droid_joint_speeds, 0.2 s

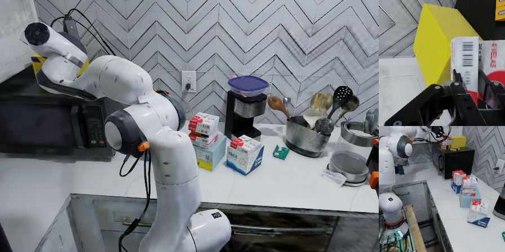R joints 26 15 19 -74 -50 139 -46, 659 478 479, 87 19 -45, -41 -22 -88, 24. Camera -502 21 835, 86 -5 -51, -5 -100 1

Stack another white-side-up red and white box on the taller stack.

[0.00, 0.00, 0.01, -0.01, -0.02, 0.00, 0.03, 0.93]
